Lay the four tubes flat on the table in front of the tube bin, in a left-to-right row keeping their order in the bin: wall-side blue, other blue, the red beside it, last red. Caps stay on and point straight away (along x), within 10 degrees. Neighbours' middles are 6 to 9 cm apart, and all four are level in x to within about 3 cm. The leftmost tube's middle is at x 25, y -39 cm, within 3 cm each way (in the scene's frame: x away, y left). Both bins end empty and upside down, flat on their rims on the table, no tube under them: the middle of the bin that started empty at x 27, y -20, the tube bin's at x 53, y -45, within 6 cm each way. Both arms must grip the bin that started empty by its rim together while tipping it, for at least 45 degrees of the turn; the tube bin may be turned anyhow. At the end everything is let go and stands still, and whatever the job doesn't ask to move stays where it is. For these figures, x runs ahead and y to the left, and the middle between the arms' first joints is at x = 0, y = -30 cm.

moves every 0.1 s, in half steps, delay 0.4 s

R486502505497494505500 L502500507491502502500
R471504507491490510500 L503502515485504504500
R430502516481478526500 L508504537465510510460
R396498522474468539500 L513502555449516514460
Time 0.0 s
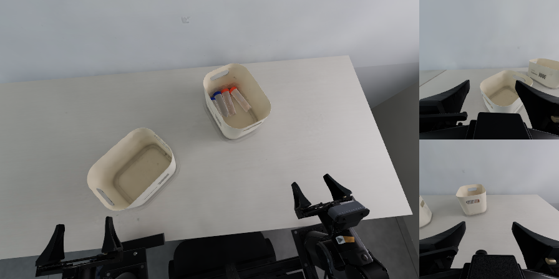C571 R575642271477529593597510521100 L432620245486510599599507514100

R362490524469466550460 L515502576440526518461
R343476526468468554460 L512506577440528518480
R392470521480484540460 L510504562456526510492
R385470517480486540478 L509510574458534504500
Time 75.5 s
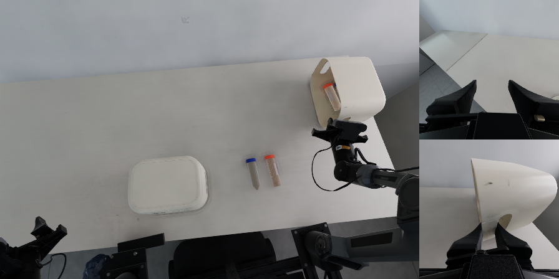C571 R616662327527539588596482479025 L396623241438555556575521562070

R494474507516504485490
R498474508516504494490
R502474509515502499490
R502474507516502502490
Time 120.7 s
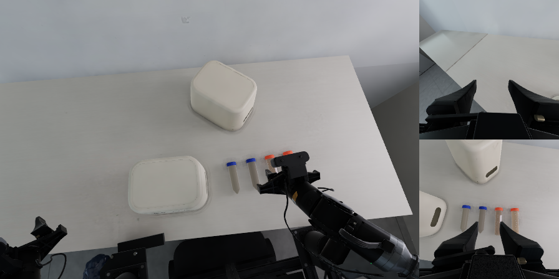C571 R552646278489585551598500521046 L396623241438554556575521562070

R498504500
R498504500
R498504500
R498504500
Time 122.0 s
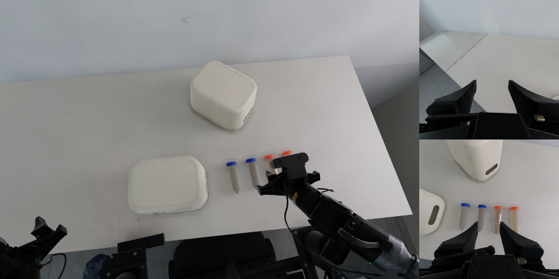C571 R553647278489586550598499522046 L396623241438554556575521562070

hold
hold
hold
hold
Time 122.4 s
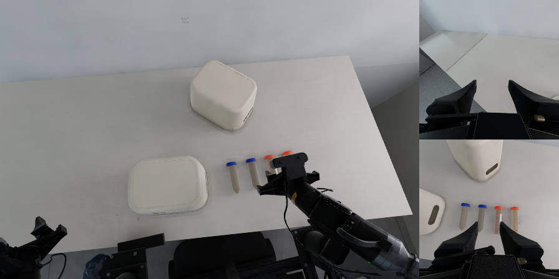C571 R552648278489586550598499522046 L396623241438554556575521562070

done
